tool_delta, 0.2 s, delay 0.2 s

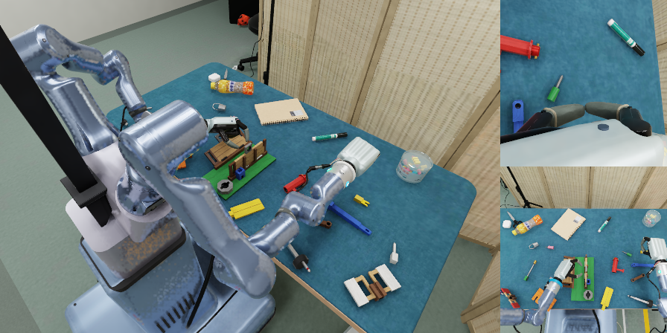R 289 616 602, -1 82 57, 66 -42 62, 0, tips -6 84 129, -3 111 135, -12 86 85, -30 85 81, -49 91 78. L -29 673 732, 65 48 -59, 67 0 74, 38, tips -8 65 135, -6 125 143, 5 86 86, 23 87 81, 41 93 79. Camera 780, 0 73 68, 100 0 0

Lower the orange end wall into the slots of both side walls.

R500500500500500500500t500500500i500499500 L499502499500501501505t500500500i500499500
